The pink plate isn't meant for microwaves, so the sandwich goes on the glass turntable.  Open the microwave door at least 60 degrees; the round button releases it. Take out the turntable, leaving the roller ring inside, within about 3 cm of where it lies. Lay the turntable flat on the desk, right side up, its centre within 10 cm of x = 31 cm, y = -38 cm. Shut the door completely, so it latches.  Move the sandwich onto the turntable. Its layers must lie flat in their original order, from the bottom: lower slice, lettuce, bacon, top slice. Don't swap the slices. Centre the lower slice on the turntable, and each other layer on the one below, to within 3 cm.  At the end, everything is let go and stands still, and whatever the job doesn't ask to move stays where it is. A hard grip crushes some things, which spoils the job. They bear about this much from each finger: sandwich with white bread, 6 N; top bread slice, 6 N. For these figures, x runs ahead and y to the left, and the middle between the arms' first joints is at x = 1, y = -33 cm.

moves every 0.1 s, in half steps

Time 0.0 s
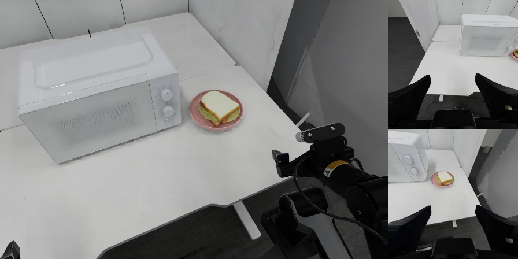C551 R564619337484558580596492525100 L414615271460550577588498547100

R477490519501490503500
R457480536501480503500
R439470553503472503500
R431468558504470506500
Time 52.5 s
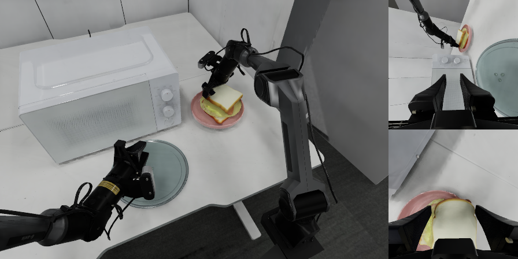C551 R519664441473593525561496579099 L470634342534521592505597476030

hold
hold
hold
hold
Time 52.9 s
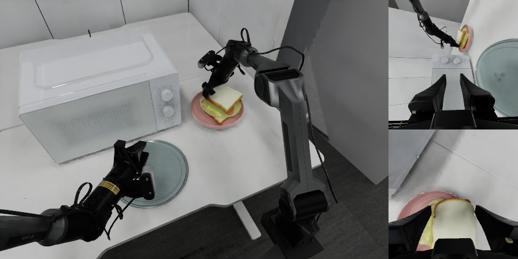C551 R519663441473593526560496580099 L470634342534521592505597476030

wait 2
R502500501
R506500502
R506504502
R506504502
R504508502
R504514502
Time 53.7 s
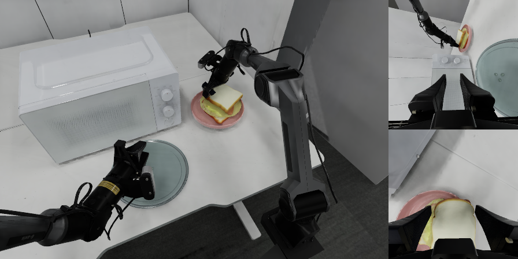C551 R519663441473593526560495580099 L470634342534521592505597476030

R504516502
R504518502
R504518502
R504520502
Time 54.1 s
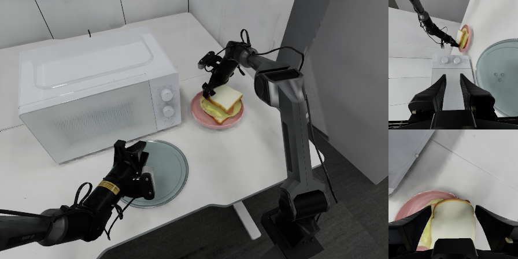C551 R519664442473592527559494580099 L470634342534521592505597476030

R503518499
R503516499
R503514499
R502512501
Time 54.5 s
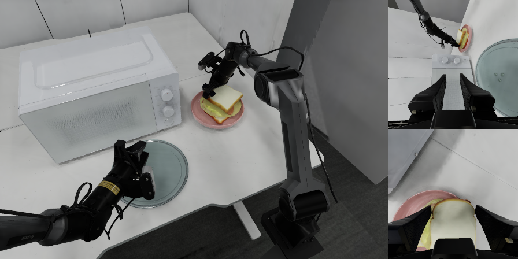C551 R519665442473593527559494580099 L470634342534521592505597476030

R502512501
R502510501
R502504501
hold
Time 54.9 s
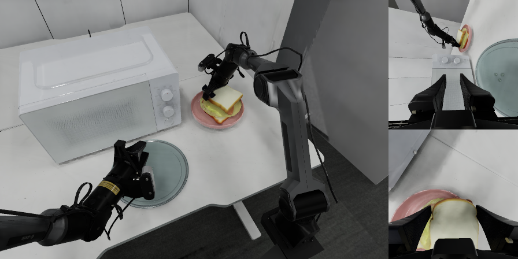C551 R519666441473593525560495580099 L470634342534521592505597476030

hold
hold
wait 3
R500498500500500500494
R500500500500500500494
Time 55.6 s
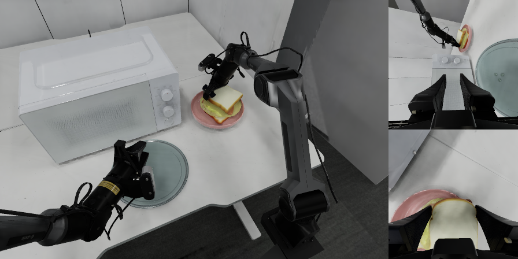C551 R519666442473593526560496580096 L470634342534521592505597476030

hold
hold
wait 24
R500500500500500500494
R500500500500500500494
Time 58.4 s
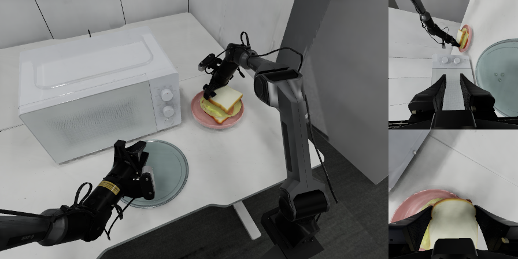C551 R519666442473593526560496580091 L470634342534521592505597476030

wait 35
R503500499
R505500498
R506500496
R506500496
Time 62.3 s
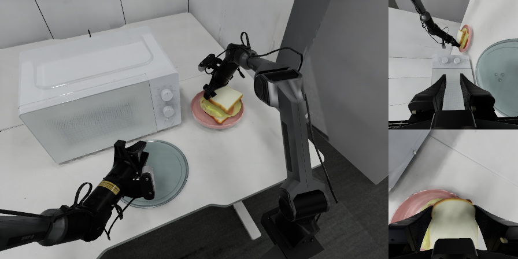C551 R519666442473593526560496580089 L470634342534521592505597476030

R506500496
R506500496
R508500497
R506500496
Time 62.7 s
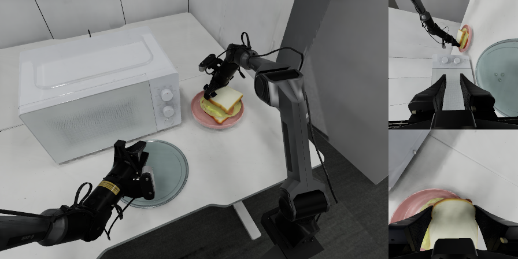C551 R520666441473593526560495580089 L470634342534521592505597476030

R505500498
hold
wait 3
R498492499
R500486500
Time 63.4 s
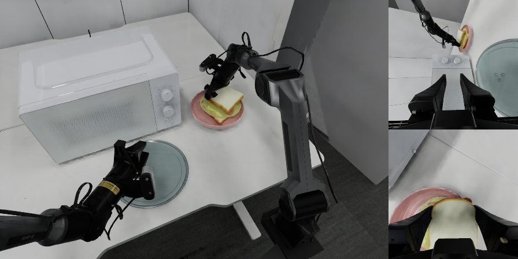C551 R520666441473593526560496580089 L470634342534521592505597476030

R501478498
R501470498
R501462498
R501458498
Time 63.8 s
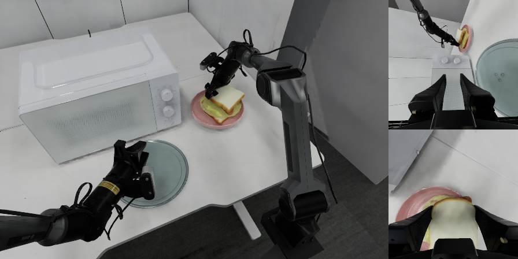C551 R521664440473593524560497580089 L470634342534521592505597476030

R500468500
R498478504
R500486504
R500490504
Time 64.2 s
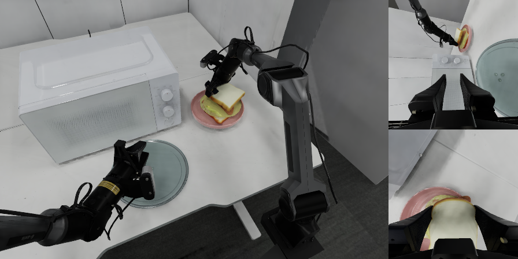C551 R521661439472593524560497580089 L470634342534521592505597476030

R500490506
R500490506
R500490506
R498494504
hold
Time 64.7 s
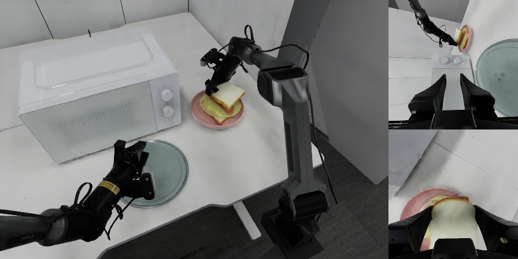C551 R521660440473593525560496580089 L470634342534521592505597476030

hold
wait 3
R496500477
R495498455
R493502432
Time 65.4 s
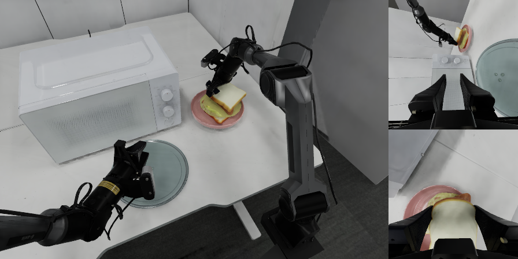C551 R522659436473593525560496580089 L470634342534521592505597476030

R490506420499498502500
R490508435
R489508433
R488508428499500502500
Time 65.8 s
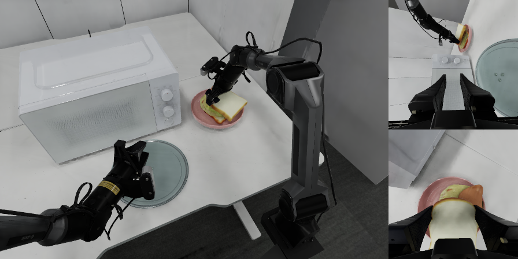C551 R521659426473593524560496580089 L470634342534521592505597476030

R488510428
R486510423497498501500
R488512419
R489510426497500503500
